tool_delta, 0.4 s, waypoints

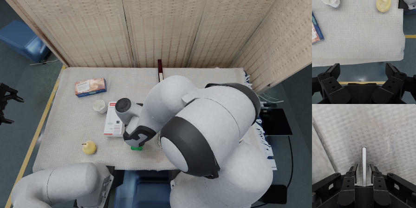R -133 858 232, 0 100 1, 94 0 -35, 23. L -583 551 210, 0 100 0, -6 0 -100, 85. Camera 884, 0 91 40, 100 -1 0

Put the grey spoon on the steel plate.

R498502505500500499499 L500500500
